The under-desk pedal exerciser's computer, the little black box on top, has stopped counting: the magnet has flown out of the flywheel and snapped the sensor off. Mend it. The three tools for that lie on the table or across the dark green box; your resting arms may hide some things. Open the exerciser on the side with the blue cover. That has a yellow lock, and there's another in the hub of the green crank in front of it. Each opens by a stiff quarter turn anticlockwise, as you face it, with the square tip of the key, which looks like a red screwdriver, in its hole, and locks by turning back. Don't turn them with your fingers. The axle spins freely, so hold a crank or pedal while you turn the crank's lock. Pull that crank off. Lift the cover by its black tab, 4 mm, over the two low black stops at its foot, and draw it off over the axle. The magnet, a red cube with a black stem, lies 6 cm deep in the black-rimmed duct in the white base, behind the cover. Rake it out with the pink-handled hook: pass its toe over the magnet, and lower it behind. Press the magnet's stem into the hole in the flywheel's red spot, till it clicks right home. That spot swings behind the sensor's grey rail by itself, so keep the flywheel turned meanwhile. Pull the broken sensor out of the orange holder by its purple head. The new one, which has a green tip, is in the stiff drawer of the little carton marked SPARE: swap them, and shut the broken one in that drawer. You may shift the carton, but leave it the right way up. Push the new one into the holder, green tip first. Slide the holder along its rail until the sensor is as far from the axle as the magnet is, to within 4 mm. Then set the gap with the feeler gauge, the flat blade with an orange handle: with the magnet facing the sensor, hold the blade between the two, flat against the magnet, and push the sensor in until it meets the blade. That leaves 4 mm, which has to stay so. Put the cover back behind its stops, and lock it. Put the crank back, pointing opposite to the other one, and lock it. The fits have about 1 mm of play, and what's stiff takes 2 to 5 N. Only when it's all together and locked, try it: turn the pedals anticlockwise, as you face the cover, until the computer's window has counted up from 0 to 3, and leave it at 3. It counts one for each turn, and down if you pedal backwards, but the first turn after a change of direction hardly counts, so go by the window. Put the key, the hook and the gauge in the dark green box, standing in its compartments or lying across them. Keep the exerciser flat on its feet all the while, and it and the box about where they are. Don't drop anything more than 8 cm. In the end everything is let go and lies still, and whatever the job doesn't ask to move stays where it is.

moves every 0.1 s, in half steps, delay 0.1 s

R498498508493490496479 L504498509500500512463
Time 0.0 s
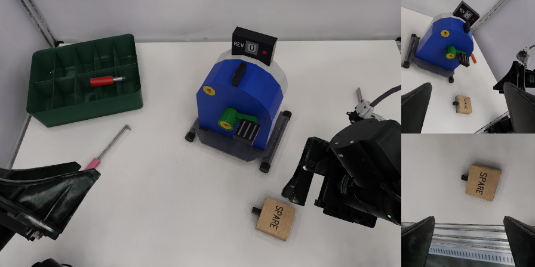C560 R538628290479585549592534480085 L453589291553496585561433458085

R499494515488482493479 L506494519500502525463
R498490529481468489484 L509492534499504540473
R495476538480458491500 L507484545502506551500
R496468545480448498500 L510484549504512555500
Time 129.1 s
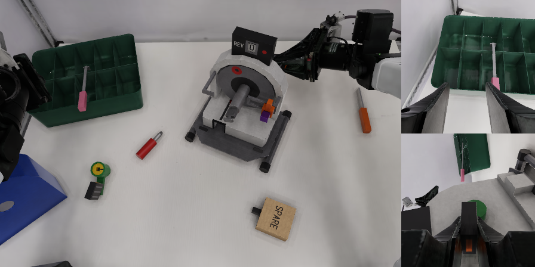C560 R533632372414526543524597489016 L404619357475527593596498527042

L529486555518502496500
L538496564515504497500
L531492551514502496500
L525500546511502497500
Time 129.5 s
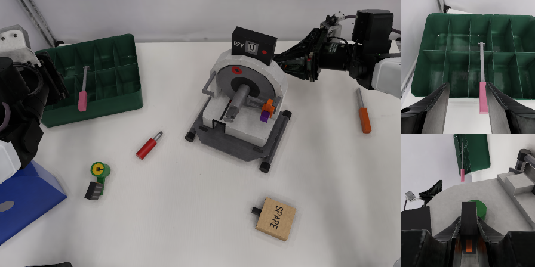C560 R533632372414526543524597489016 L410627364480529593598497522042

L518498542511500497500
L517506544509498496500
L517512539505498496500
L512504532506498497500
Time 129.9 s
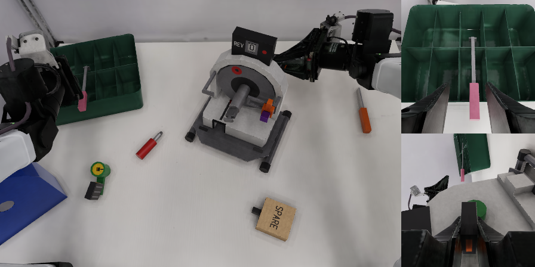C560 R533632372414526543524597489016 L413635368482533593598498520042

L504492525508496498500
L499486522508494498500
L498484520508494498500
L499484518506496497500
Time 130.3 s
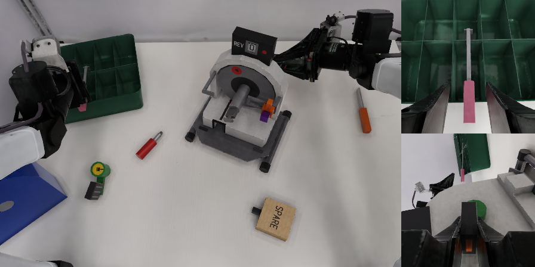C560 R533632372414526543524597489016 L413639369482536592598498520042

L499482518508496498500
L499480518508496498500
L499482518508496498500
L499482518506496497500
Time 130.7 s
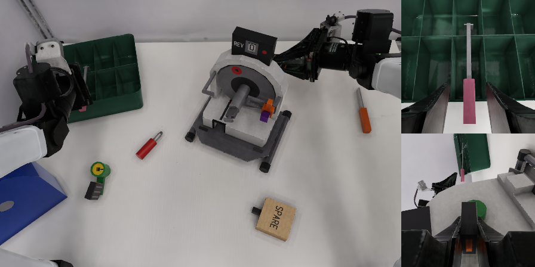C560 R533632372414526543524597489016 L413642369482538591598499520042

L499476518508496498500
L499470518511496497500
L500466516511496497500
L499466515511496497500
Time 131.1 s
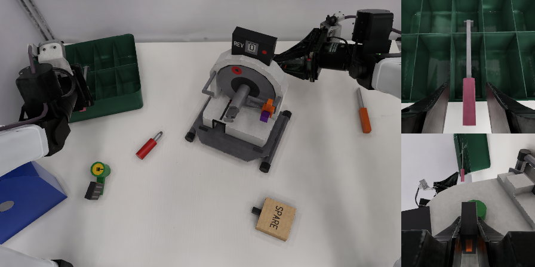C560 R533632372414526543524597489016 L413643370482538591598499520042

L499466515511496497500
L500466516511496497500
L500470513510496499500
L500478509507496499500
L500488504
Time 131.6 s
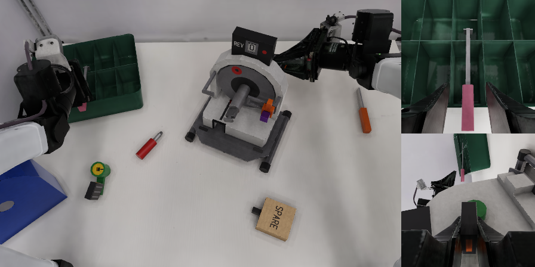C560 R533632372414526543524597489016 L413640372481535592598497521042

L500494500
L498496499
hold
hold
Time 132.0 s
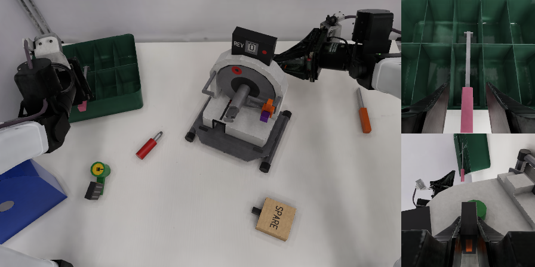C560 R533632372414526543524597489016 L413640372480535592597497522042

hold
L502526501493504501500
L503556504487506500500
L501572503482506499500
L504584502478506499500
L504560497484506500500
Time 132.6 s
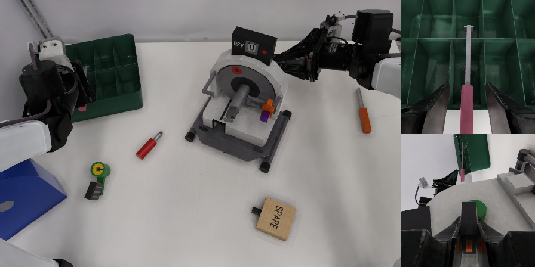C560 R533632372414526543524597489016 L413647372480540589597498522042

L503534499491506500500
L503518499493506501500
L503516499496504500500
L503518499493504501500
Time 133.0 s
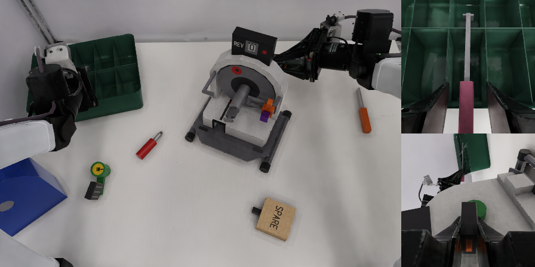C560 R533632372414526543524597489016 L413649372481542589597498522042

L502520496493504501500
L502520496493504501500
L502516496495504502500
L500514496495504502460
L500512496495502502460
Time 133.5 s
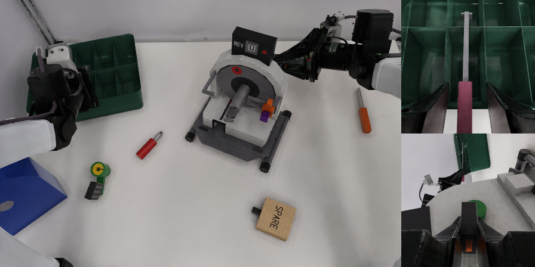C560 R533632372414526543524597489016 L414650372482543589598498521030

L500512496495502502471
L500514496496502500486
L498512495496502500486
L498512495496502500486
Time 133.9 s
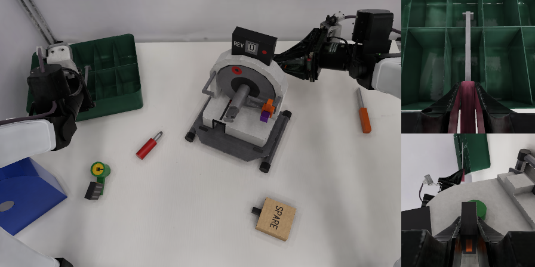C560 R533632372414526543524597489016 L414650373482542589598499521016

L499476497504500500490
L499440497513500500490
L523410478521508500490
L547380460525518500490
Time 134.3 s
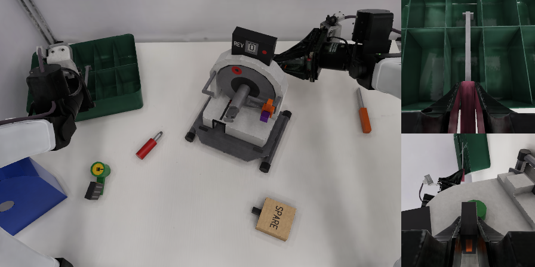C560 R533632372414526543524597489016 L414649372483543589598498519016

L569386444525526500490
L581414435518532501490
L588458432508534502490
L565492444499526502490
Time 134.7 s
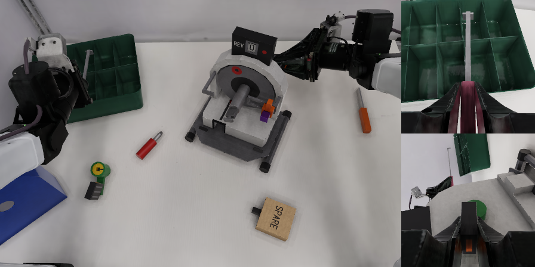C560 R533632372414526543524597489016 L423633365495532595600497507016

L560498440499526502490
L560492437502528501490
L569488424504532500490
L558482440506526501490
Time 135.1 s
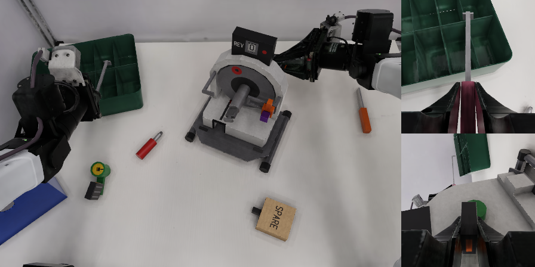C560 R533632372414526543524597489016 L432635356507535593600497494016

L560488440507526499490
L557498438504526500490
L565510424504528500490
L552502438504524500490
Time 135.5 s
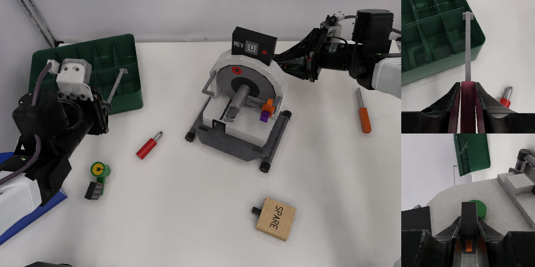C560 R533632372414526543524597489016 L440635347519534592598498481016

L557500442508522498490
L560504444506520497490
L570512435506520497490
L556504448506516497490
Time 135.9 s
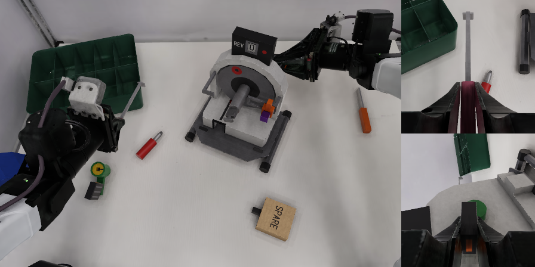C560 R533632372414526543524597489016 L450637338531534589595498467016

L550500454510508494490
L549504456510504494490
L556510451509502491490
L569506453511502488490
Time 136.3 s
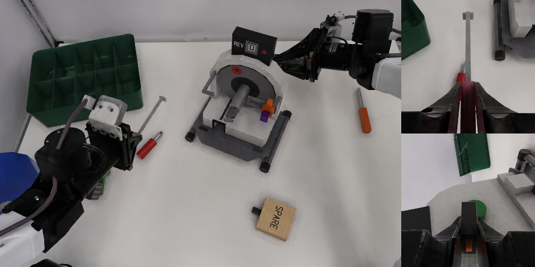C560 R533632372414526543524597489016 L461640329541534585590499457016

L563496464516494484490
L552490476517490482490
L547490469516488479490
L542490461515486476490
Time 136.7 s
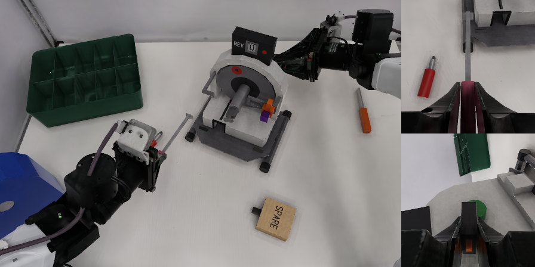C560 R533632372414526543524597489016 L472644321546532583587499452016

L533484465514486474490
L531486456514488471490
L522484460512486470490
L519484458512486470490
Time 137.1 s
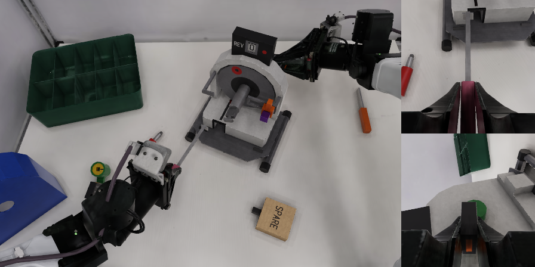C560 R533632372414526543524597489016 L479645313549526583587496450016

L510482474509486475490
L507484495508484477490
L509488509506484481490
L514494508505488482490
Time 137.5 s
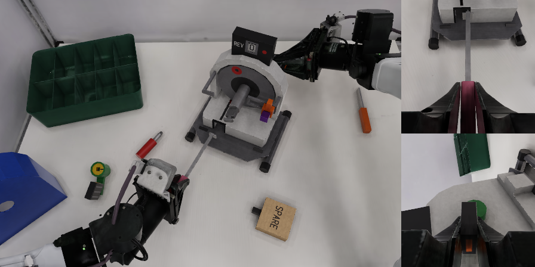C560 R533632372414526543524597489016 L483646309549522585587494451016

L515488510505490482490
L511474517508492481490
L508470523507492483490
L510468524507492483490
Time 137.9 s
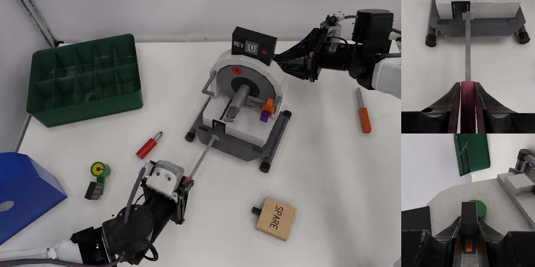C560 R533632372414526543524597489016 L485650310548523585587495452016

L512468525506492485490
L516468525506494485490
L514468521508496486490
L511468517508496486490
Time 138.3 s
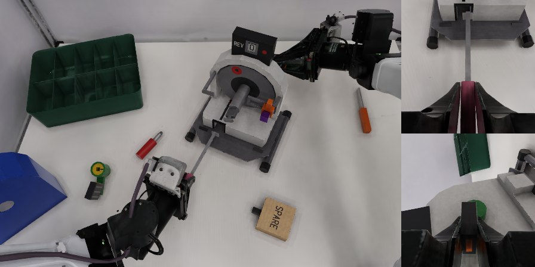C560 R533632372414526543524597489016 L485650313546523586589495454016

L508468511508498486490
L507466508508498486490
L507466508508498486490
L505466507507496488490
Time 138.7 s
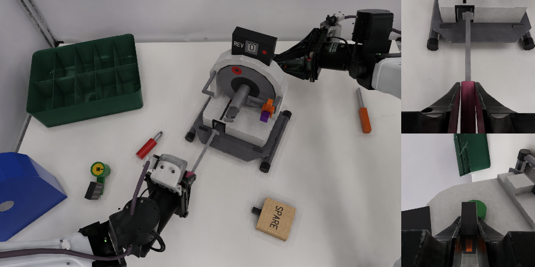C560 R533632372414526543524597489016 L486650313546522586589494454016

L505470507507498488490
L503476506505498491490
L501482503504498493490
L500490500
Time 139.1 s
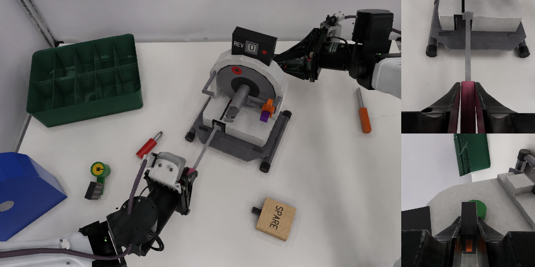C560 R533632372414526543524597489016 L487647314547518586588491454016

L500496500
hold
hold
hold
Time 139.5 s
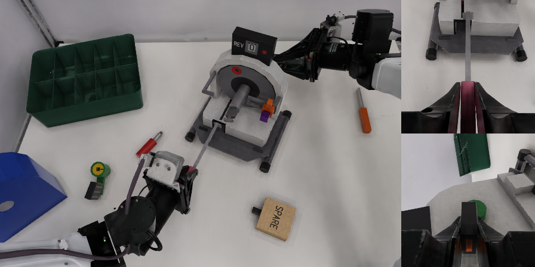C560 R533632372414526543524597489016 L487645314547517587588491454016

hold
hold
hold
L500504500
L500504500
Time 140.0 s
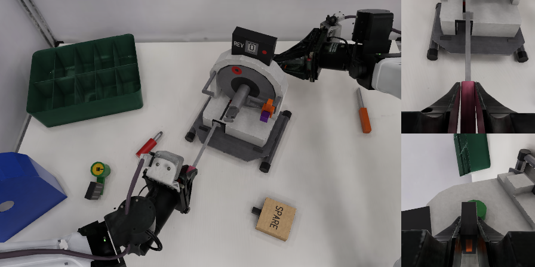C560 R533632372414526543524597489016 L486645314546517587589491455016

L500504500
L501504498
L499506497
L499504497
L498504499
L498504499
L498504499
L498510499498500504490
L500516500
L499516502497500505490
L499518502
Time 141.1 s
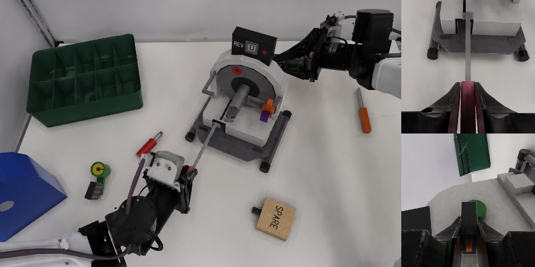C560 R533632372414526543524597489016 L486647314546519587589492455016

L499512502500500504490
L502510501
L502512501
L501510503501500503490
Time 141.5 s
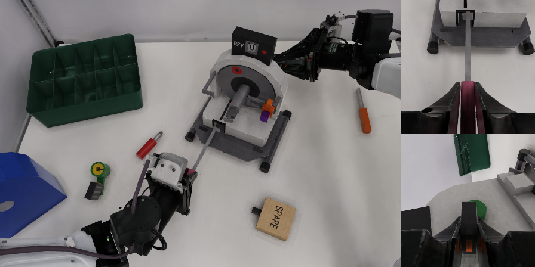C560 R533632372414526543524597489016 L486650314545522587589494455016

L501504503
L501504503
L503506504502500501490
L502512505
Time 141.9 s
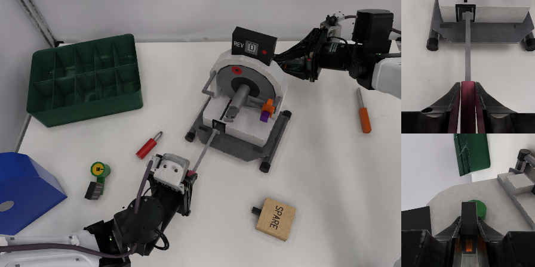C560 R533632372414526543524597489016 L486652314545523586589495455016

L500512504503498504490
L502508505
L500506504504498502490
L501504510
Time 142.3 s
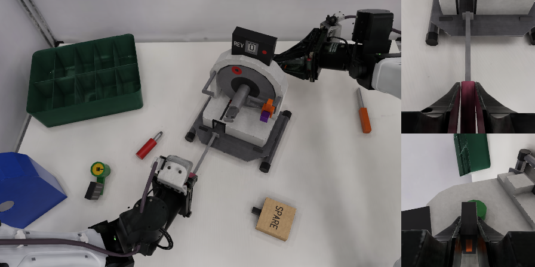C560 R533632372414526543524597489016 L486656314544526586590497456016

L503502511504500502490
L505498516
L507492520
L509488521
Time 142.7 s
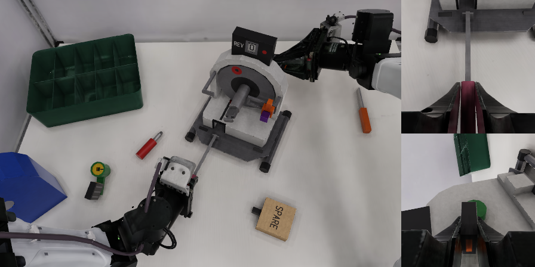C560 R533632372414526543524597489016 L486657315543527586590499456016

L509488516
L508490511
L507492508
L505492507
